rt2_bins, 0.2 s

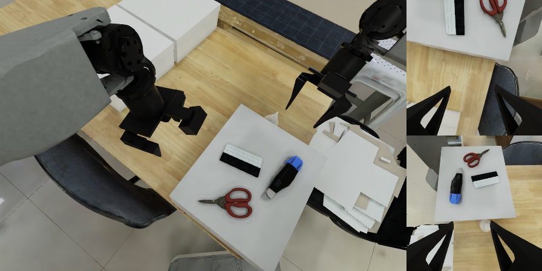R 504 -109 180, -43 41 -81, 69 72 0, 71. L 471 200 169, -15 -26 -95, -87 48 0, 88. Camera 277 169 578, 42 -10 -90, -8 -99 8

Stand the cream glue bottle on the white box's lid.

0 159 125 114 130 131 134 38 128 128 128 128 128 128 5
